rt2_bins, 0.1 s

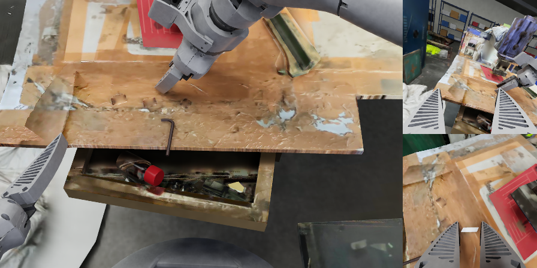R 577 62 18, 17 40 -90, 92 -39 0, 47. L 355 249 134, 93 -3 -37, 9 -95 31, 119. Camera 43 -23 774, 48 2 -88, 5 -100 0

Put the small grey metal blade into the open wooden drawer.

0 128 128 128 128 128 128 194 128 128 128 128 128 128 2
